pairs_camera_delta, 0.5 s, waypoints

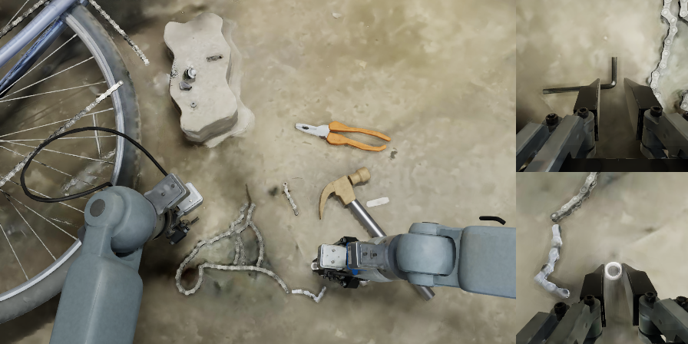R 114 182 1245, -51 18 84, 3 -97 23, 16. L -140 89 1219, 20 7 98, 63 76 -18, 21. Camera 1264, 0 -23 -97

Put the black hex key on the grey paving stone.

R: position x=+2 y=+3 z=+1 rotation rx=-0.2 ry=+0.2 rz=-0.3 grip=-7 | L: position x=+3 y=+5 z=+11 rotation rx=+0.0 ry=+0.2 rz=+0.0 grip=+1
